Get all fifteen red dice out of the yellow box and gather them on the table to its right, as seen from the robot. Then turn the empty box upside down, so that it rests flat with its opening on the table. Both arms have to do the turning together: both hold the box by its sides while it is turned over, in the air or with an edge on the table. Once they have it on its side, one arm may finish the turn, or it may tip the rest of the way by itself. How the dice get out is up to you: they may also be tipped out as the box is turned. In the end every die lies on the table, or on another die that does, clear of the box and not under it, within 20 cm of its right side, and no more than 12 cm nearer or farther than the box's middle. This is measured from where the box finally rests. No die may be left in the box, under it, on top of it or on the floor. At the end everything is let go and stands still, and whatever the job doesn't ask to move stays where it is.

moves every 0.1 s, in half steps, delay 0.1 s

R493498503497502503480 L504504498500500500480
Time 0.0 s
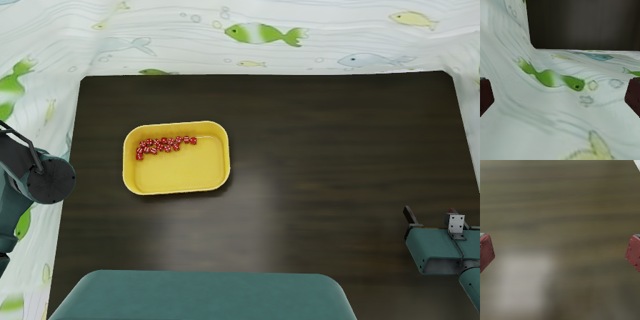C571 R602688285501564577600503496086e611673164 L403620323502596529499529404086e439611282

R484498504494504507480 L506510498497500499480
R468494511487510514492e516534580 L512522497497500497492
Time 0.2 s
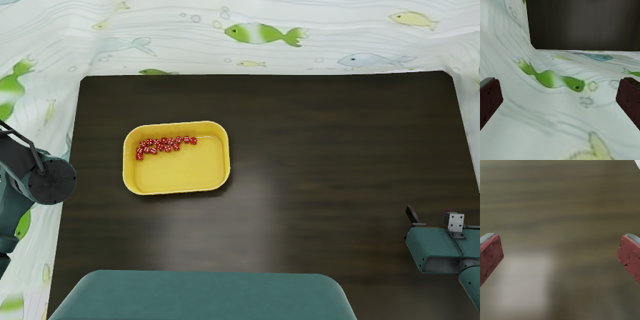C571 R601688286501565576600504495069e611676169 L404621323502596529500529404069e439612282

R455490517482514519500e510548622 L520530496496500495500
R441484525477516523500 L526538494493500494500
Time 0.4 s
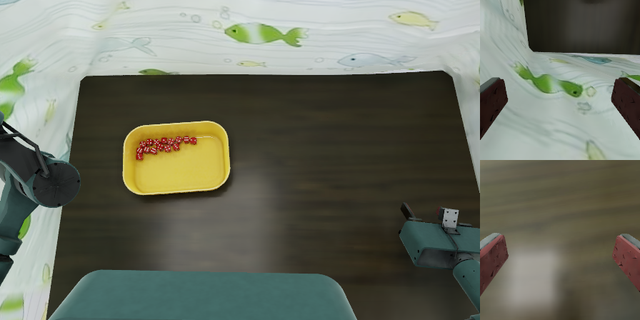C571 R597687288501571571599511488068e610680181 L406624322504596528500528404068e440613281

R429482528473520529500 L528544495493500494500
R416480533468524533500 L532554493493500494500
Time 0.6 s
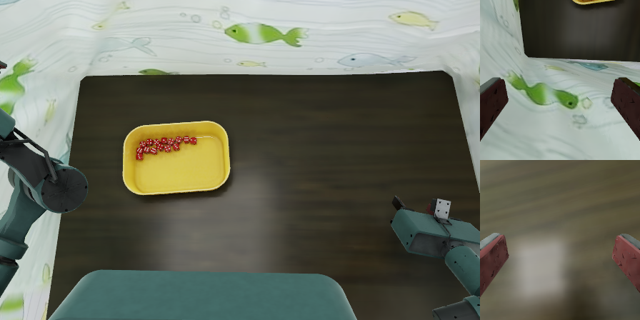C571 R590686290498578563596520478068e602685199 L409628322506596526501526403067e443616279

R406482535464526539500 L534560492491500493500
R402482539463526542500 L533566490490500491500
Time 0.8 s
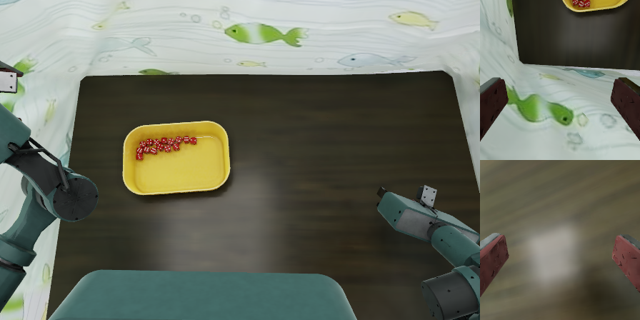C571 R580684294493585552589529465068e590685217 L413634321508597523502523403067e445620277

R392486541460528543500 L535570490490500491500e529532470
R389488540458530544500 L535574490490500491500e526532469
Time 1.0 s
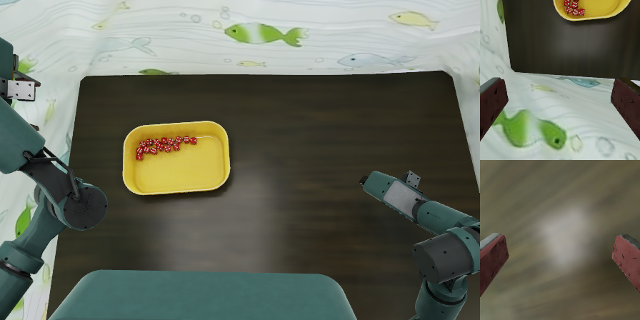C571 R570684298484590540578536449068e578681230 L417642321512597520503520402067e448623274

R386494539457532546500 L533578490490498491500
R387498541459530546500 L528580490490498491500
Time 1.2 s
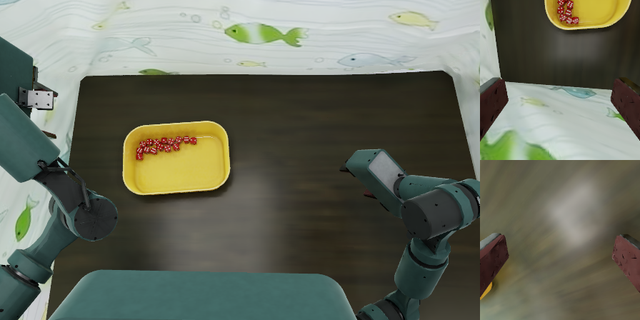C571 R558683303472592528563540434068e568675238 L421650320515598516505516401067e450627271

R386504539457530546500 L526580489489500489500
R388508538456530545500 L521580489489500489500
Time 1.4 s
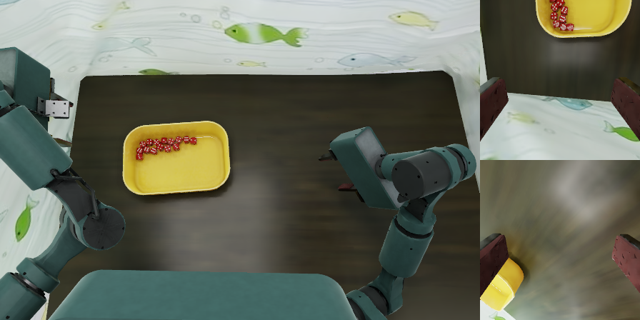C571 R546684307459590517547537420068e560670243 L424658319518597513505512401067e452630268

R392510537458528544500 L519580490490500491500
R399512534461526542500e525500522 L515576489491500493500
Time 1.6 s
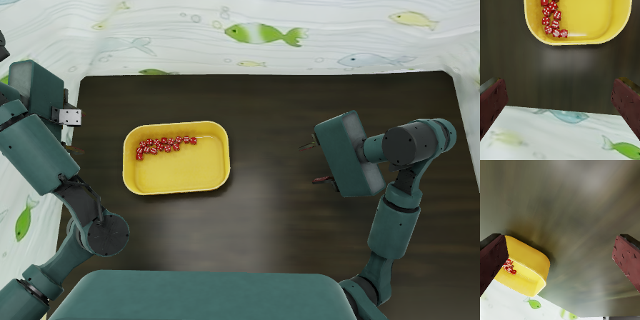C571 R533685311445583509532530410068e558667246 L426666318522597510506509401067e452634266

R405516531464526539500 L513572490491500493500
R417518531466524534500 L510566492492498492500
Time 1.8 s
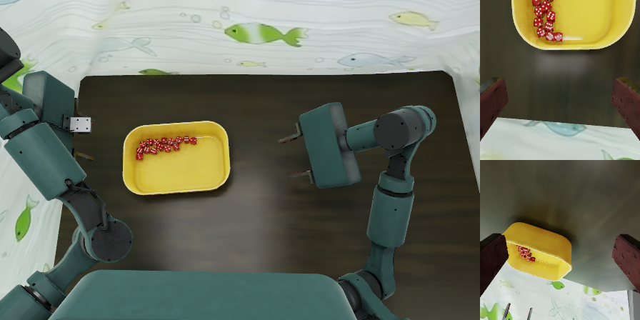C571 R523687315434575504517521404068e561667248 L428674318524597507507506400067e453637264

R426518525469520530500e530508509 L505560491493498494500
R439514519476516525500 L503552492493500494500
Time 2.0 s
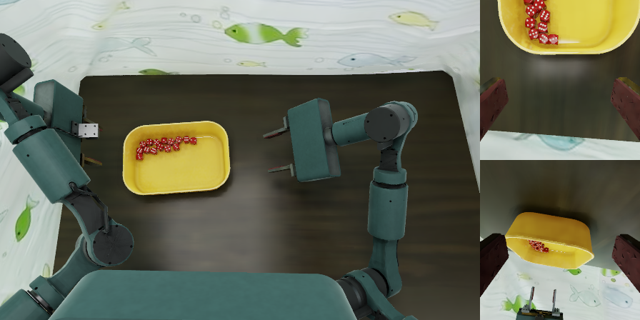C571 R515688319426567502507511401068e563668249 L429680317527596505508503400067e452639263

R449514517481514521500 L503544492494500496500
R463508511487508514500 L500530496
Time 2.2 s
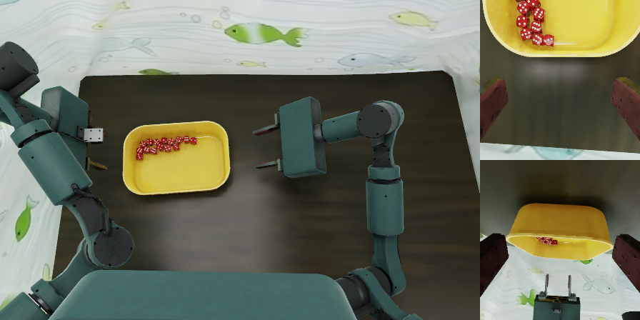C571 R510690321421561502501504400068e564668250 L429685316528596503508501400067e452640262

R476504506491504510500e514504503 L498520496497500499500
R487502501495502504500 L498510496
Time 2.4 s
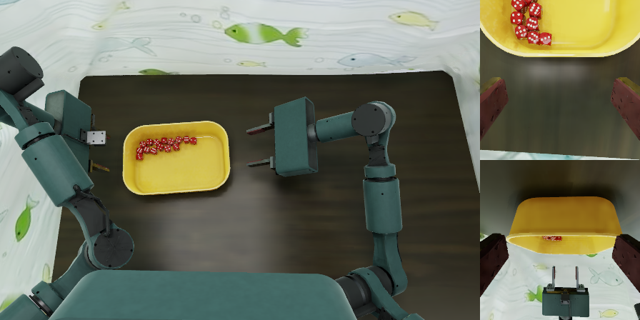C571 R507691322418558502498500400068e565669250 L429687316529596503508500400067e452641261

R497498497 L499504498
R498498496
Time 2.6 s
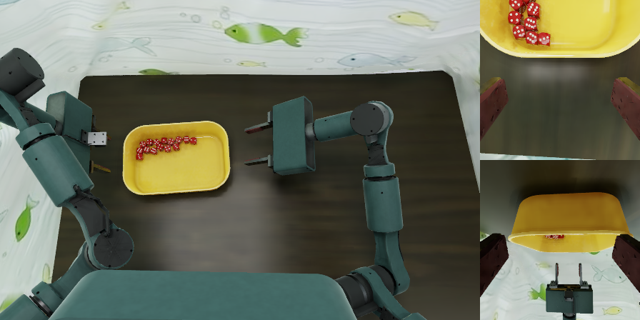C571 R507691322418558502498500400068e566669250 L430687316529596502508500400067e452641261

R497498497 L497502497
R497498497 L497502497
R497498497
hold
R497506497 L497508499499502498500
R495512498 L497514499
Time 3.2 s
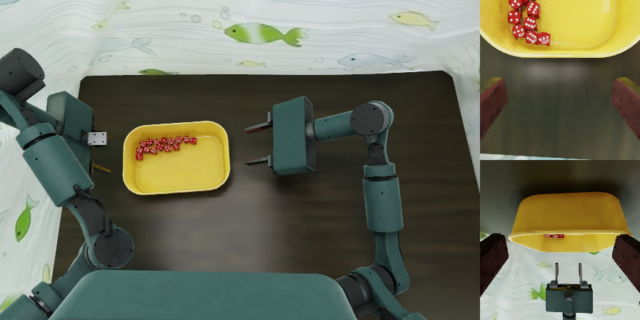C571 R507691322418558502498500400068e566669250 L429688316529596502508500400067e452641261

R488522497 L495526498500500496500
R482530494501498502500 L495536498501500493500
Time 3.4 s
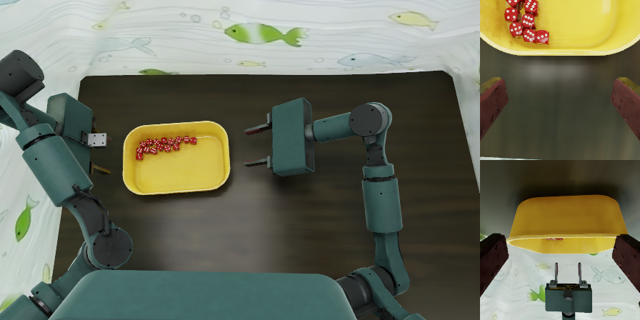C571 R506693322418558502498500400068e566669249 L429690316531595502507500400067e451642261

R478534494501496502500e514506496 L501542497
R474534496e513506499 L507544497500502496500
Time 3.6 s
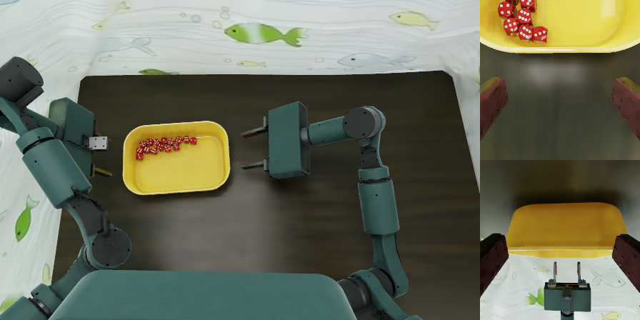C571 R503697321418557500500500400068e566670249 L428694316532595503508500400067e450644261

R470524495500498500500 L519534499500502494500
R465514495 L529520501500500494500
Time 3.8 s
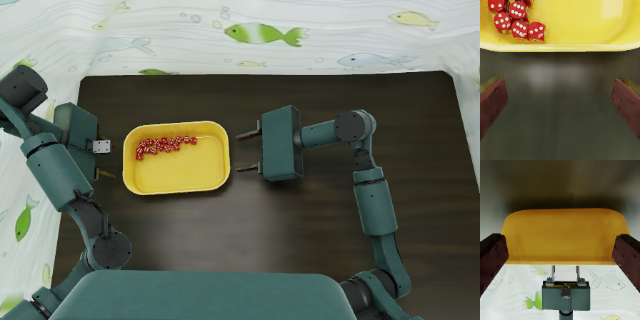C571 R501700321418557500500500400068e566670248 L430699316535594502507500400067e451645259

R475506497 L524510501
R485502500 L515502500
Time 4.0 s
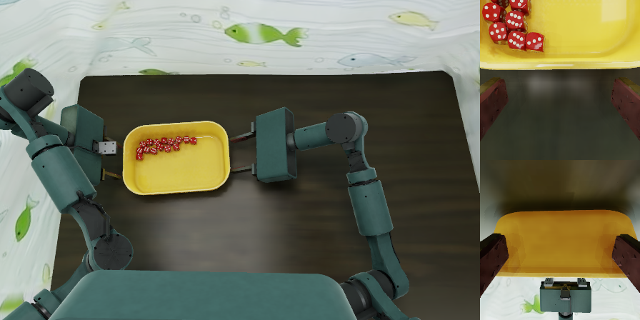C571 R497701320418557500500500400068e566670248 L433700316536593502507500400067e451645259

R489500500 L509500501
R493500499e511500506 L506500500
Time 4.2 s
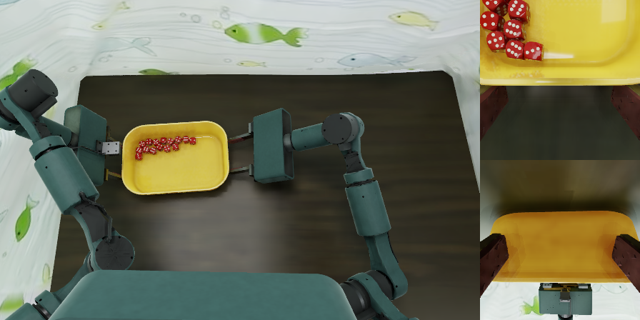C571 R497702320418557500500500400068e566670248 L434700316536593503507500400067e452645258

R496498500e513502505 L504500500
hold
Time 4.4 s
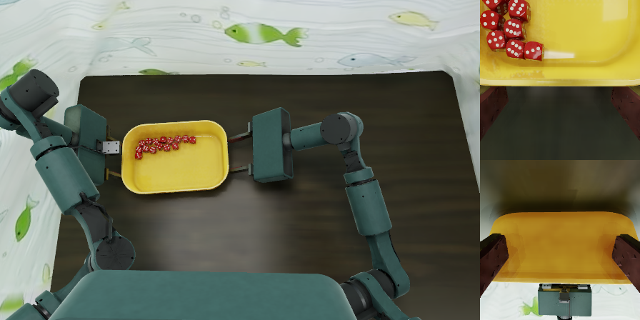C571 R497702321419558500501501400068e567670248 L434700317535594503507500400067e452645258

hold
hold
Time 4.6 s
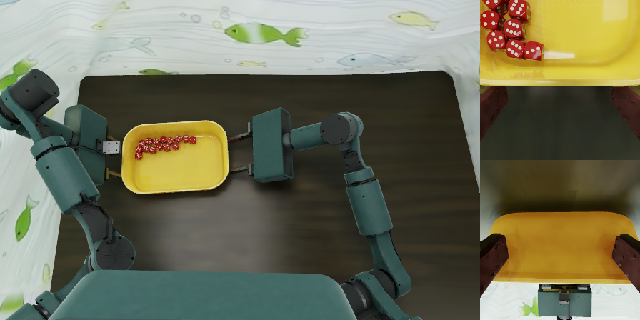C571 R497702321419558500501501400068e567670248 L434700317535594503507500400067e452645258

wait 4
R505498491500500500500 L514500496500504496500
R513498484 L526500494501506493500
R527498476499500498500 L537498491502508488500
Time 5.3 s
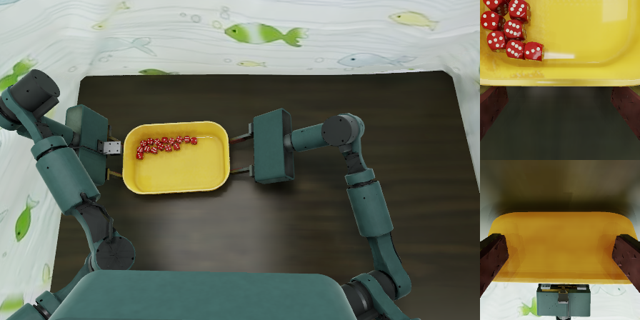C571 R498702319419558500501501400068e567671247 L435700316537593503505501400067e453645258

R537496469 L545498489499510483500
R537496476499502498500 L546496491499508483500
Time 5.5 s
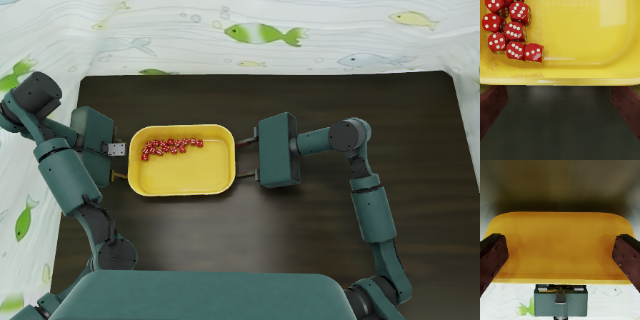C571 R503701316419559500501501400068e568673244 L440700315542591501502500400067e453645257

R536494483499504498500 L547494493500506485500
R541492485499504503500 L550480494498504486500
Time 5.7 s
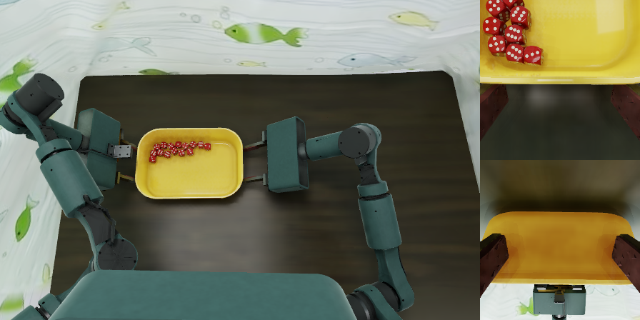C571 R507701314420560501499501400068e570675242 L444700314547588500501500400067e454644257

R545492488498504510500e534518483 L552468495497504488500
R545492488497502514500e539518486 L559456495499504492500
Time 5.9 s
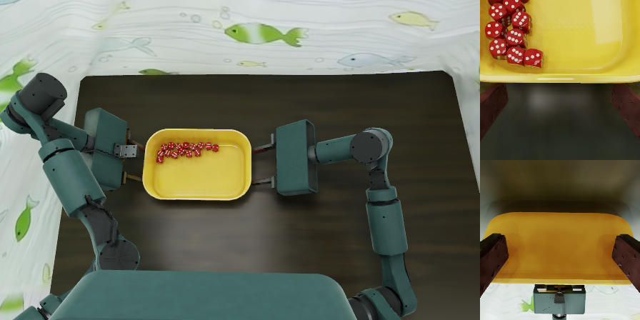C571 R512700313418558502498500400068e573677240 L450696314551586499499499400067e456642256

R549490488498502516500 L560448494498504494500
R547488489497502519500 L563442495496502495500
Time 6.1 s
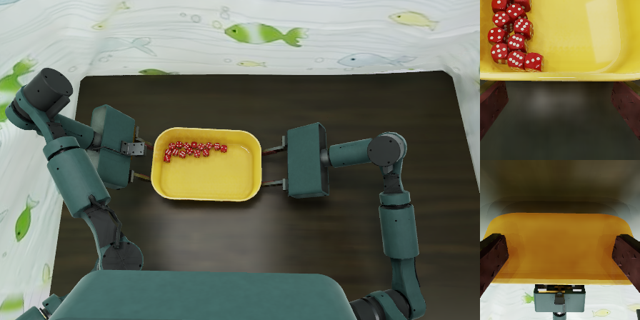C571 R518700311415553502497498400068e577678239 L456691313552585497498498400067e458639255

R544490490496502521500 L564440497
R540488492498500520500 L562438498497502499500
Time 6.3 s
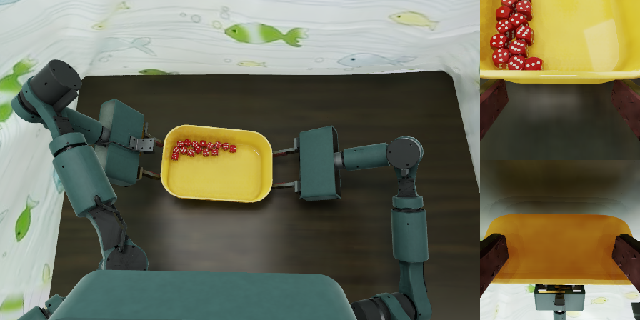C571 R523699310412547502496497400068e580680237 L463685313553585496498497400067e461636254

R536488493498500520500 L559440497
R528488495497500519500 L551448498498500501500
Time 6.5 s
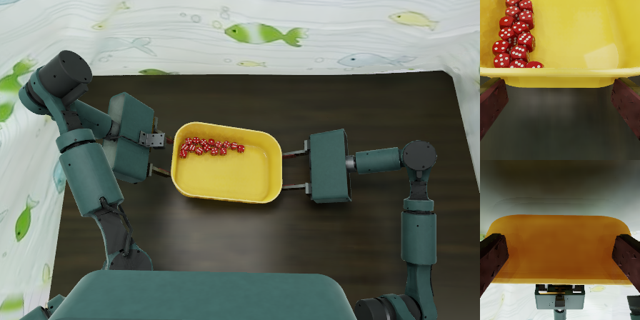C571 R528698309409540502496495400068e582681236 L469678312553585495497496400067e463633253

R526490494498500516500 L546454496
R516492496498500512500e524504496 L532468498497500499500
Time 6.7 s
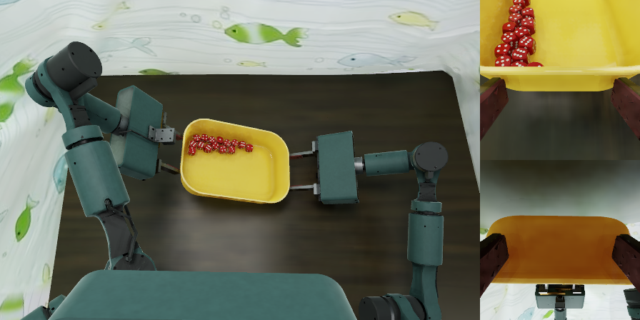C571 R530698309406535502496493400068e585681236 L473673312553585495497495400067e465630253

R507492497499498509500e523504497 L521478498e498504501
R501494497 L511490500e496510502
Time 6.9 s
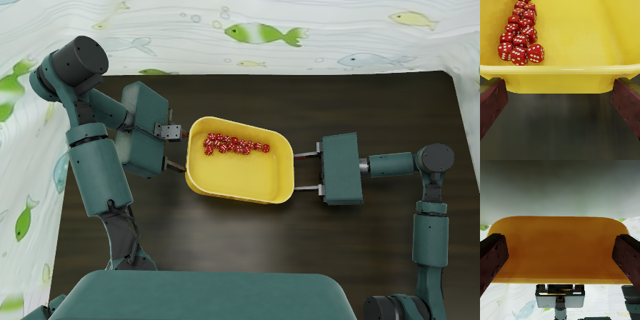C571 R532697308405533501496492400068e587681236 L476670312553585494498494400067e465630253

R497496499 L504500498
R497496499
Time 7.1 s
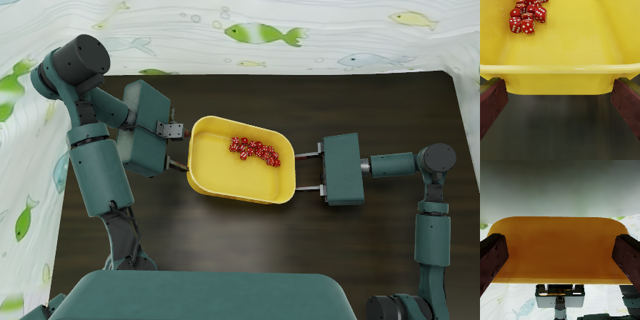C571 R532697308405532501496492400068e587681236 L476670312553585494498494400067e465630253

R496496500
R496494500
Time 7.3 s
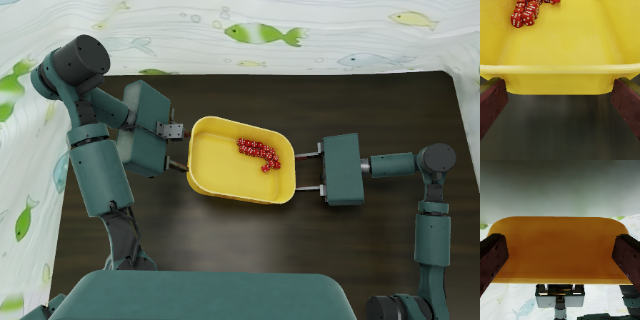C571 R532697308405532501496492400068e587681236 L476670312553585494498494400067e465630253

R497494499
R497496499
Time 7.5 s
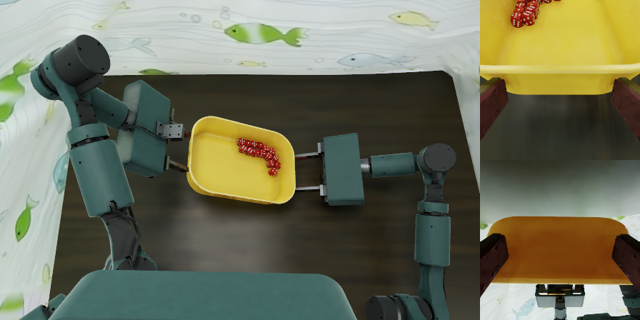C571 R532697308405532501496492400068e587681236 L476670312553585494498494400067e465630253

R496496502
R496496500
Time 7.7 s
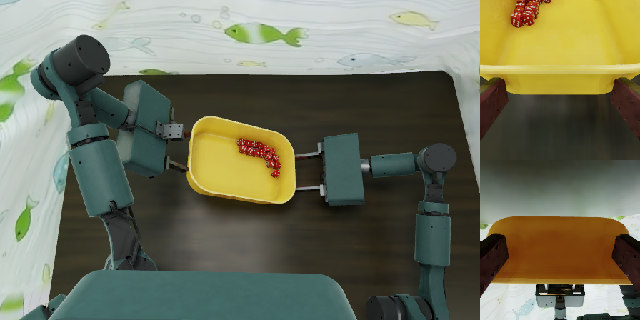C571 R532697308405532501496492400068e587681236 L476670312553585494498494400067e465630253

R497494499
R497496499
